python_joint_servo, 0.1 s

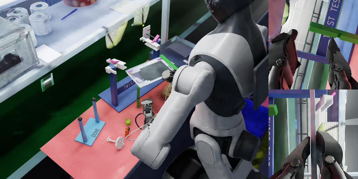R joints -82 -48 20 -129 -169 1 33, 271 49 258, 74 67 3, -3 -1 100, 7. L joints 96 -23 -33 -105 129 55 9, 258 177 160, 70 -71 8, -14 -25 -96, 39. Camera -311 890 1140, 49 -52 -69, -73 -69 0
right.servo_j([-1.432, -0.843, 0.352, -2.252, -2.950, 0.019, 0.573])
right.gripper.move(0.007)
left.servo_j([1.667, -0.410, -0.581, -1.832, 2.258, 0.962, 0.151])
left.gripper.move(0.039)

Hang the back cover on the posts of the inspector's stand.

right.servo_j([-1.389, -0.839, 0.308, -2.229, -2.942, 0.042, 0.593])
right.gripper.move(0.000)
left.servo_j([1.699, -0.382, -0.613, -1.876, 2.322, 0.954, 0.091])
left.gripper.move(0.038)
